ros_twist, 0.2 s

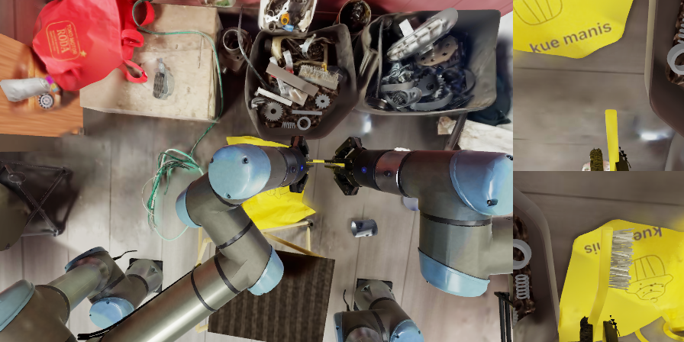R 536 -153 306, -2 34 -94, -100 -5 0, 9. L 535 -96 302, 3 -49 -87, 100 6 0, 9. Camera 560 18 864, -10 3 -99, 8 -100 -3

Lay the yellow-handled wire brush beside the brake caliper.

right_twist: {linear: {x: -0.007, y: 0.002, z: 0.002}, angular: {x: 0.01, y: 0.04, z: 0.00}}
right_gripper: {position: 0.034}
left_twist: {linear: {x: -0.002, y: 0.000, z: -0.001}, angular: {x: 0.00, y: 0.00, z: 0.00}}
left_gripper: {position: 0.000}
